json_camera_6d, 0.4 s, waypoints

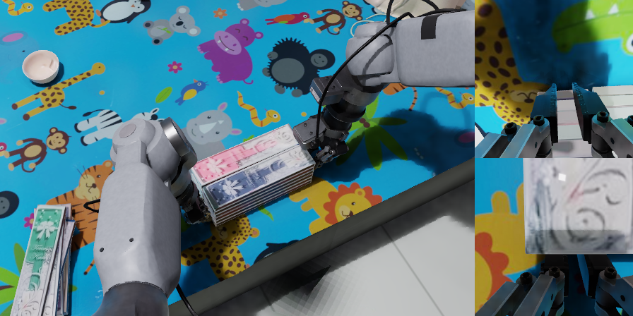R 137 19 1147, -26 60 76, -45 -77 45, 14. L -58 105 1098, 27 36 89, -45 -77 45, 14. Camera 1015, 0 -50 -86
{"right": {"position": [0.137, 0.019, 1.147], "rotation": [-0.856, 0.223, -0.466, -0.447, -0.772, 0.452], "gripper": 0.014}, "left": {"position": [-0.058, 0.105, 1.098], "rotation": [-0.850, 0.524, 0.041, -0.452, -0.769, 0.451], "gripper": 0.014}}

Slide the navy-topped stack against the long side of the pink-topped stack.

{"right": {"position": [0.139, 0.016, 1.146], "rotation": [-0.847, 0.217, -0.485, -0.452, -0.773, 0.444], "gripper": 0.014}, "left": {"position": [-0.064, 0.104, 1.097], "rotation": [-0.850, 0.525, 0.051, -0.451, -0.773, 0.446], "gripper": 0.014}}
